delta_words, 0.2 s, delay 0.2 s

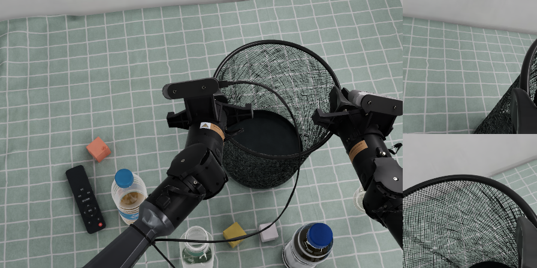R 240 786 422, -13 37 92, 94 33 0, 11. L 21 791 427, 11 52 85, 98 -22 1, 10. Camera 1055, 0 91 40, 100 0 0

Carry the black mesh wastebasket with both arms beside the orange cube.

R left 1 up 5 tipaway 0 close 8 L left 1 up 5 tipaway 0 close 7
